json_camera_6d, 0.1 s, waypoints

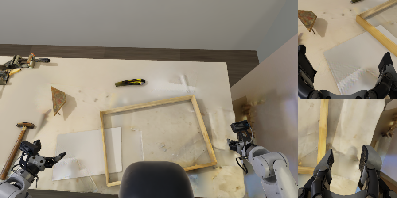R 393 188 1033, -18 -20 96, 97 -22 14, 51. L -427 213 996, 40 -61 68, 91 34 -23, 121. Camera 1114, -1 -49 -87
{"right": {"position": [0.393, 0.188, 1.033], "rotation": [-0.183, -0.955, -0.234, 0.966, -0.218, 0.136], "gripper": 0.051}, "left": {"position": [-0.427, 0.213, 0.996], "rotation": [0.092, -0.715, -0.693, 0.912, 0.339, -0.229], "gripper": 0.121}}

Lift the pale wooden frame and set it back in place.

{"right": {"position": [0.367, 0.174, 1.054], "rotation": [-0.205, -0.955, -0.215, 0.965, -0.234, 0.121], "gripper": 0.050}, "left": {"position": [-0.427, 0.213, 0.996], "rotation": [0.092, -0.715, -0.693, 0.912, 0.339, -0.229], "gripper": 0.121}}
